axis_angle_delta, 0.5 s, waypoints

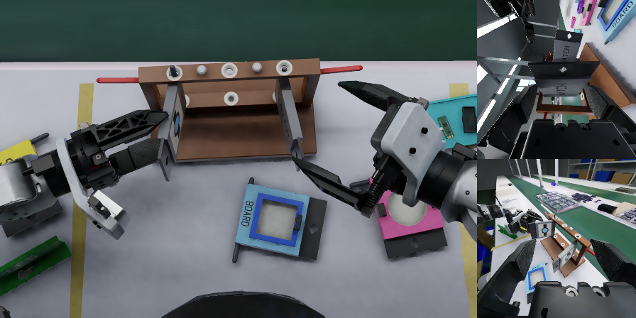R 266 -73 192, 51 82 -26, 85 -53 0, 82. L 281 94 99, 39 -92 -4, -12 0 -99, 72. Camera 87 5 847, 22 1 -98, 0 -100 -1

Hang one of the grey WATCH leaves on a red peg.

right position: 0.0 0.0 0.0
left position: -0.5 0.0 -1.0; rotation: -0.06 1.00 0.03 4.6; gripper: 6.5
